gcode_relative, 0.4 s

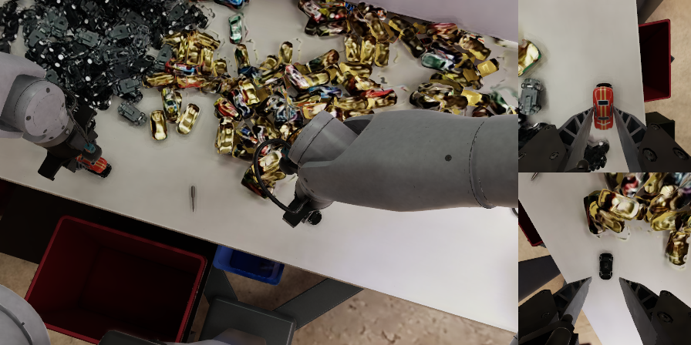R 318 -50 76, 0 0 -100, 92 -40 0, 41. L 290 388 44, 1 -1 -100, -99 17 -1, 29. Camera 117 -14 842, 29 8 -95, 28 -96 0

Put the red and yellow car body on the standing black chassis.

T1 G91 G1 X0.0 Y0.0 Z0.0 A0.0 B0.0 C0.0 S41.9
T2 G91 G1 X-1.1 Y-2.6 Z-18.4 A0.0 B0.0 C0.0 S18.4
